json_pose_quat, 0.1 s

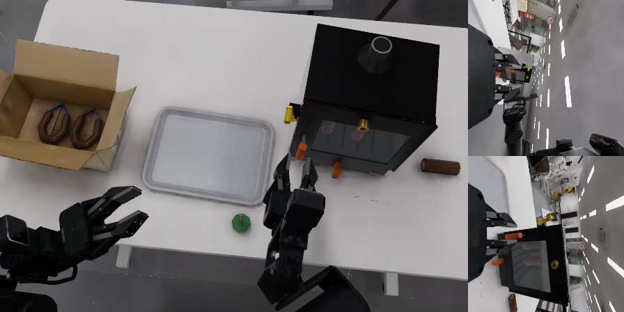R 447 -41 151, 96 -2 -26, -5 -99 -10, 28. L 316 209 205, 51 -79 35, -86 -49 14, 37. Camera 153 21 894, 37 6 -93, 17 -99 0
{"right": {"position": [0.447, -0.041, 0.151], "rotation": [0.025, -0.793, 0.051, -0.606], "gripper": 0.028}, "left": {"position": [0.316, 0.209, 0.205], "rotation": [0.445, 0.519, -0.236, 0.691], "gripper": 0.037}}

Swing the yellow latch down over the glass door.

{"right": {"position": [0.448, -0.030, 0.180], "rotation": [0.094, -0.780, 0.091, -0.611], "gripper": 0.030}, "left": {"position": [0.316, 0.209, 0.204]}}
